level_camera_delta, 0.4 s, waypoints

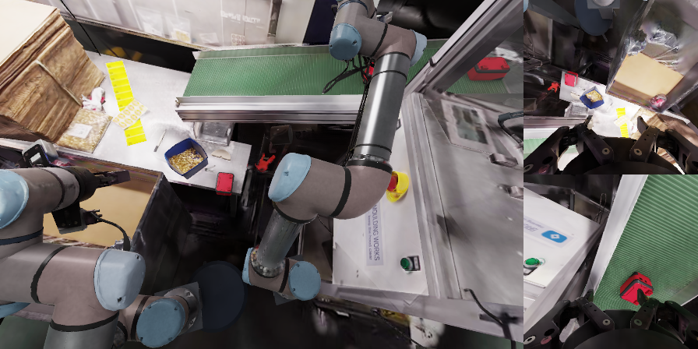R 458 470 642, 69 72 3, -21 16 96, 88. L -341 549 222, -11 87 49, -97 0 -22, 88. Camera 980, 11 90 42, 99 -12 0

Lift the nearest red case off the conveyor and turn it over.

R509513581526529473500
